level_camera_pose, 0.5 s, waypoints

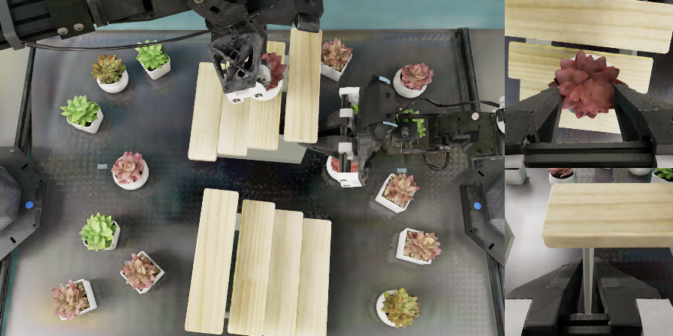R 101 686 262, -92 38 8, 8 -1 100, 7. L 27 576 326, 39 92 3, 6 0 -100, 41. Camera 811, 2 96 29, 100 -2 0
R525672315408538508508499600007 L507644331539592503506500400041

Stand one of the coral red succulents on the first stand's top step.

R525672315408538508508499600000 L518639341541591503507500400000
